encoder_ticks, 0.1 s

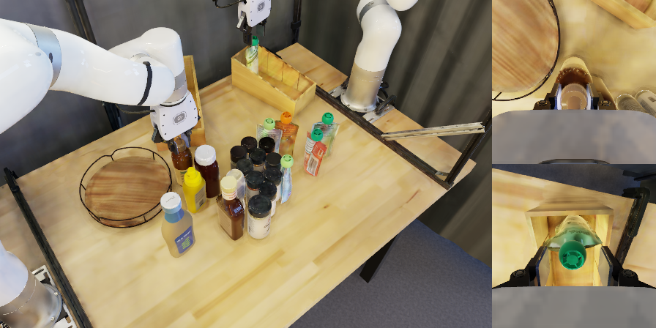R joints 143 17 -199 39 -8 55 30, 306 -341 174, 0 0 -100, 17 -99 0, 53. L joints -4 3 14 56 -2 53 -78, 86 84 156, 0 1 -100, 1 -100 -1, 29. Camera -526 371 890, 49 -40 -78, -63 -77 0
3674,2244,-211,2490,1962,2678,2389,53,2002,2077,2210,2688,2028,2650,1159,29

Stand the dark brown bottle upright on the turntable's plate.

3676,2280,-197,2533,1962,2754,2398,54,2005,2055,2214,2717,2035,2695,1163,14
